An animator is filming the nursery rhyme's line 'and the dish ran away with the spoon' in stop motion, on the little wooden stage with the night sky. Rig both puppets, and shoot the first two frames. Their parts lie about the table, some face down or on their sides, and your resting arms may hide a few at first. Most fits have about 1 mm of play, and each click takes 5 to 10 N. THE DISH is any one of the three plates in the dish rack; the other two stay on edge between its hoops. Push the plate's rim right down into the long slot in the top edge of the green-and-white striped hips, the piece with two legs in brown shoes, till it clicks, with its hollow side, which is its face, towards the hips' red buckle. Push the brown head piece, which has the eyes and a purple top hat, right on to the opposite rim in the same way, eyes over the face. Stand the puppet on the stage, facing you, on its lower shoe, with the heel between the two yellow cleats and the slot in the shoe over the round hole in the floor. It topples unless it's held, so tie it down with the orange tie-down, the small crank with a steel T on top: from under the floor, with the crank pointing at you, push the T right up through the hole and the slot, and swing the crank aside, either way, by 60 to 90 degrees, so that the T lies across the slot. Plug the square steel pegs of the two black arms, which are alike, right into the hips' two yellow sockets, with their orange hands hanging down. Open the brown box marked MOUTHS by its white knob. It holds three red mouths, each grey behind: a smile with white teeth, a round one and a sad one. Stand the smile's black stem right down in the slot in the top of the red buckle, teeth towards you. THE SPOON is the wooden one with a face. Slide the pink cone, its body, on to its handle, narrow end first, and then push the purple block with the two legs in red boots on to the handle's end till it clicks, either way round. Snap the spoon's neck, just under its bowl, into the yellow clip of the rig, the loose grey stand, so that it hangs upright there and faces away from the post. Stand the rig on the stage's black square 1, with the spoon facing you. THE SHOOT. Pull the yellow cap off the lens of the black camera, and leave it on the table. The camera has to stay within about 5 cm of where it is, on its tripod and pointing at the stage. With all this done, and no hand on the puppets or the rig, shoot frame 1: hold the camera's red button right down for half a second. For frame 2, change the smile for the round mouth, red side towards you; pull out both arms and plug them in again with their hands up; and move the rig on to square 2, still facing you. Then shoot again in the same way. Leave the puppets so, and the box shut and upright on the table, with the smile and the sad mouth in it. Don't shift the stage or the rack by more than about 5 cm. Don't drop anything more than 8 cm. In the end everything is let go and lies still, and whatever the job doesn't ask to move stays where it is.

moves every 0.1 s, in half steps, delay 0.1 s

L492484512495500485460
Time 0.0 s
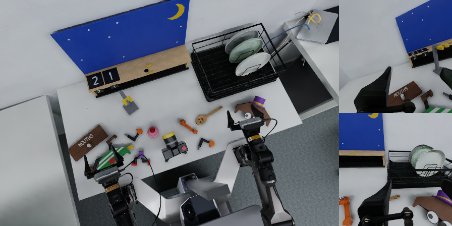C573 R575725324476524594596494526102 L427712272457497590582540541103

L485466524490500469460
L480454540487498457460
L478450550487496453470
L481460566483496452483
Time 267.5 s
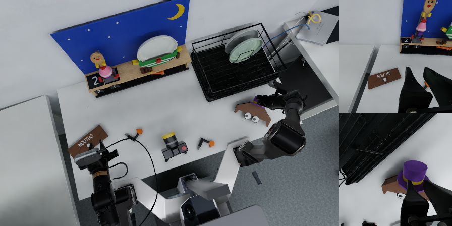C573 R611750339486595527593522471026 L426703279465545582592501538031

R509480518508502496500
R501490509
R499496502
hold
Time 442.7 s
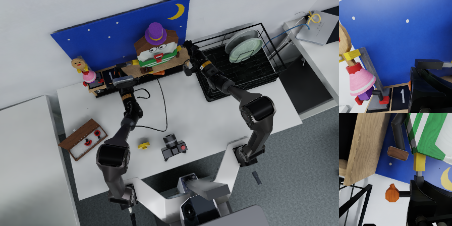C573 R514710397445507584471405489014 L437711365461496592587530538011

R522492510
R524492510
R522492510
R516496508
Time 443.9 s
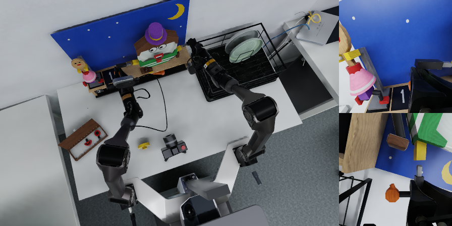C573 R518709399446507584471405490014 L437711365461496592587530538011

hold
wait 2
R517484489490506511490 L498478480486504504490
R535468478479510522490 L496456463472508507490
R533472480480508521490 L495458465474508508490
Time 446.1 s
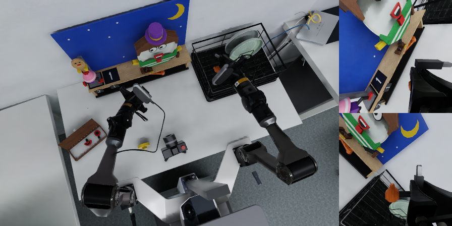C573 R551690364464529589554428545014 L464720339517562576562553442011

R538528433467520539490 L535572459462530518490
R536530434470520538490 L534576459460528518490
R538532435470520536490 L532576456459528520490
R536536434470518536490 L529576455459526520490
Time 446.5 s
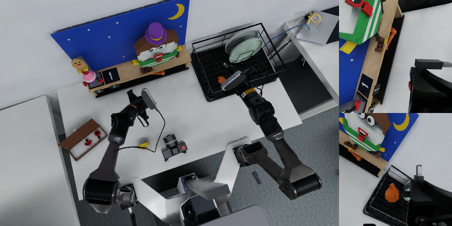C573 R557692354467534588571447547014 L468730333521577560548546425011

R532538433470518536490 L527576454459526520490
R530542432470518538490 L525576454459524520490
R528546433470520538490 L527576454459524522490
R528548433470520538490 L527576452459524522490
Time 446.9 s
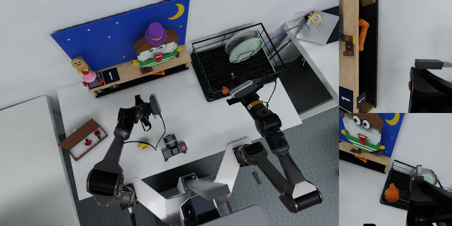C573 R563696342470540586586473543014 L471743324517591537529531409011

R524548438472520537490 L529574455459522520490
R519544447477516530490 L529566459464520517490
R515540458479514524490 L527556465470516513490
R507530475485508514490 L519536477480510508490
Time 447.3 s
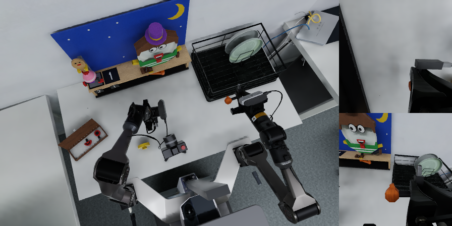C573 R567700332471544585594496535014 L475753318511598517516515402011

R502522488492502506490 L517528483485508505490
R498516495 L516526484485508505490
R496514499 L517526483485508505490
R496512501 L517526483485508505490
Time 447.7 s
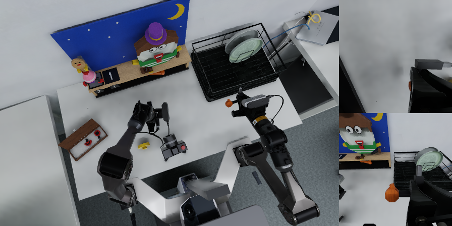C573 R568702330471545585595500532014 L477757316509599510511509401011

R496510501 L514522484488506504490
R496508501 L513522486490506505490
R496504501 L513520488490506505490
R497504501 L515520488488504504490
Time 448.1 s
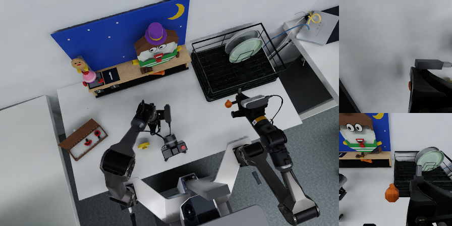C573 R568703330470546584594499534014 L478759314507600506508506400011

L512516489490504503490
L510512491493502502490
L506508494
L505508493
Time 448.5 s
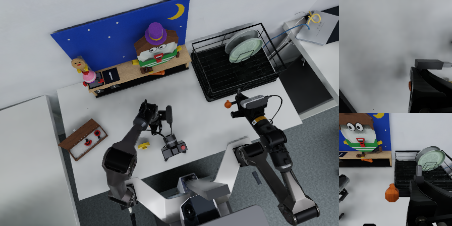C573 R567703330470546583594499534014 L479760313506600504506503400011

L505508493
L505508493
L504506495
L503504497
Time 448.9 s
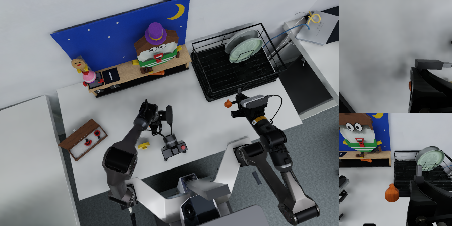C573 R568703330471546584594499534014 L480761313505600502506502400011

hold
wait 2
L502508501
L504516501499498497490
L504522501
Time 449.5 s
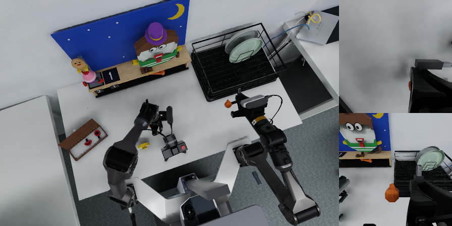C573 R568703330471546584594499534014 L480762312505600501506501400011

L504522501
L506520502
L504520501
L504522499
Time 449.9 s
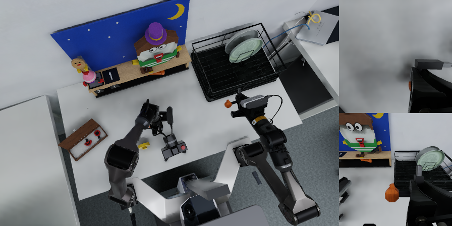C573 R568703330471546584594499534014 L480765312505600500506500400011

L504520499
L503514499
L504508499
L504506499
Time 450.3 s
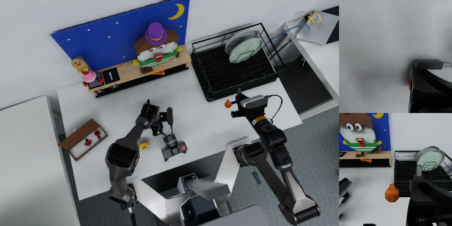C573 R568703330471546584594499534014 L480767312505600500506500400011

L504504501
L504504501
L503504499
hold
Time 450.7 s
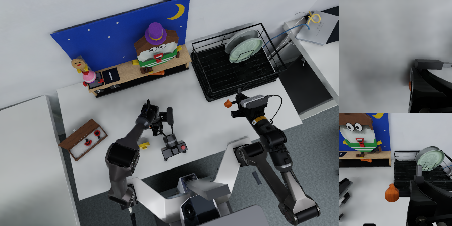C573 R568703330471546584594499534014 L480767313506600501507500400011

hold
hold
hold
R478510509493490491490 L500500500500500500526
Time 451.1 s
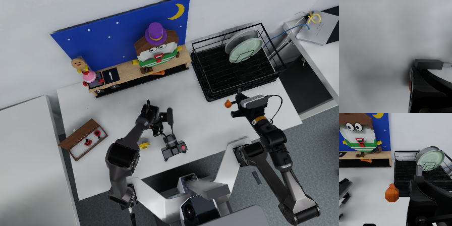C573 R568703330471546584594499534014 L480768312506600500507500400011

R455520518485478482490 L502500501500500500526
R439526523481470476490 L500472500500498500519
R433524521483466475490 L498444499
R429530515483464475490 L495424502503498497500
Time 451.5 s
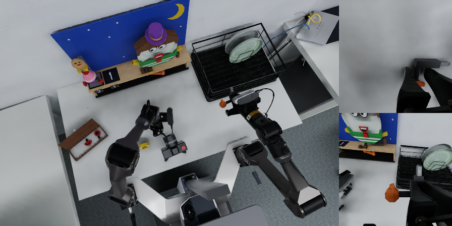C573 R561707333466556576589493545014 L480767312506600501507500400035

R428534513481464474490 L493416502506496496500
R426538510481464474490 L493422502508492494500
R426540506481464474490 L490426503509490493500
R425544501483462477490 L489424502512488491500
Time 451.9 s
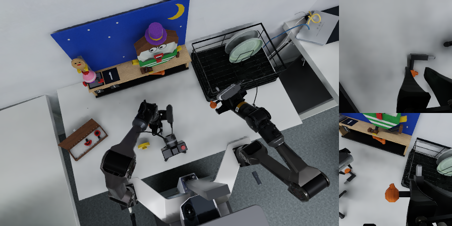C573 R548715336462570560575486565014 L481754313509599505508505400035

R425546497483462477490 L487420502515486488500
R449530495488474485490 L489440500512488491500
R456526493489478488490 L487436495512486491500
R458524492491478488490 L484430490512484489500
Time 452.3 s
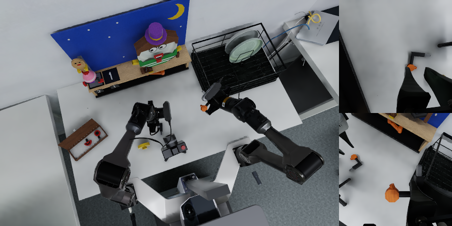C573 R538723336461579547561484578014 L480743314514598515514513402035

R454530492490476486490 L481414487515482486500
R465520492493482491490 L485436488512486491500
R465522490491482490490 L484436484512486491500
R464526487491480490490 L480434478512484489500
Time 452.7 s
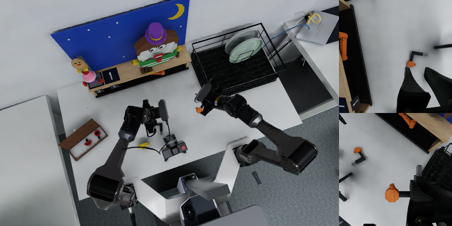C573 R532728335462584540552484584014 L478733313518596523521519404035

R457532485489476488490 L476420477517480487500
R467524486491482490490 L481434481515484488500
R465526484491480490490 L481436476515484488500
R462530482491478490490 L476434471515482488500
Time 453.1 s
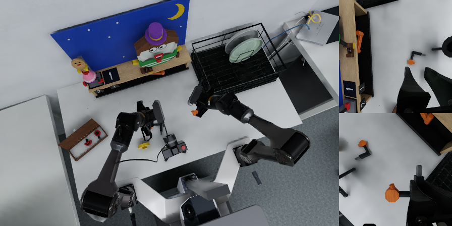C573 R527734334463588531541485590014 L476722310521592534529527408035

R457538478489476488490 L472422465518478485500
R468526482493482491490 L480442474513484488500
R469530481491480490490 L477444469513482488500
R464536477489478488490 L473442463515480486500
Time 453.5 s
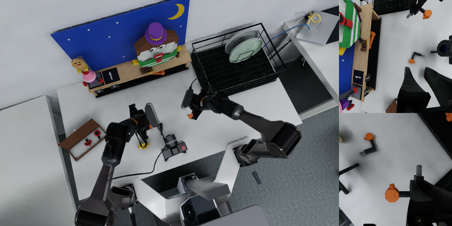C573 R521741331466591522528487595014 L472710306524586545540534415035

R461542473489474488490 L470436458516476484500
R457550466488472487490 L468436453519474483500
R456554461486470485490 L465440450519470483500
R461548465488474487490 L467452455516474484500
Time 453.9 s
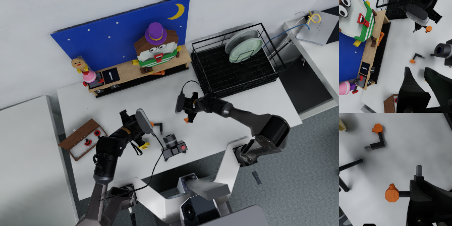C573 R514750327471595512513491599014 L468700299524578558553539425035

R465550462488472487490 L466458458516472484500
R466554458488470487490 L461464459515470486500
R468550459488472487490 L465470462513470486500
R479528469490482492490 L456474463516464484500
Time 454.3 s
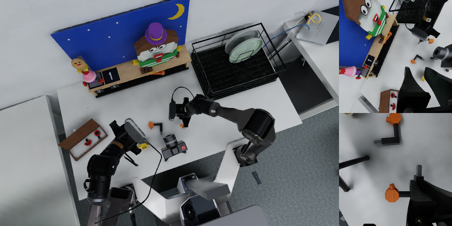C573 R509759322477597504499496600014 L464694292522572566565540435035

R491508484495492496490 L447480463518458485500
R496494492 L440488466517454483500
R498492495 L436494471517450483500
R499492497 L433506481515450482500
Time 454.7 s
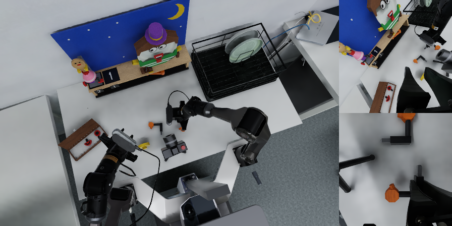C573 R508762319479598500493498600014 L456692285512563576582537456035

R499492497 L433514487512448483500
R501492498 L430524495510448484500
R501494498 L429528498510448484500
R501496498 L427532502510448484500
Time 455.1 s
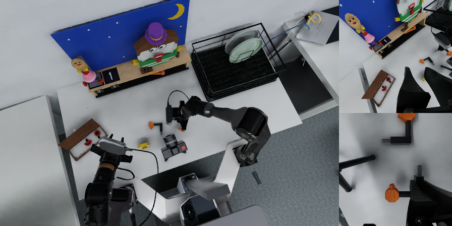C573 R508762319480598500493499600014 L446697283496560580594530482035

R498496499 L427536504510448484500
R498496499 L429536503512450483500
L436530501512454485500
L451518500512466489500
